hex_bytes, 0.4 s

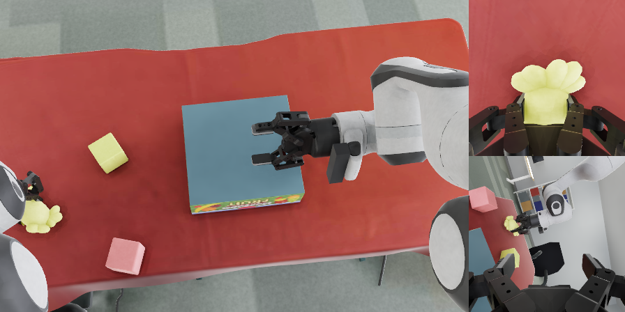R 40 776 339, -99 0 -13, -3 -97 26, 85. L -466 975 269, 0 100 -1, 57 1 82, 44. Camera 1001, 0 93 38, 100 0 0

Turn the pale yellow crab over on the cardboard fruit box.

80080080080080080000079486053B79A79F839F59
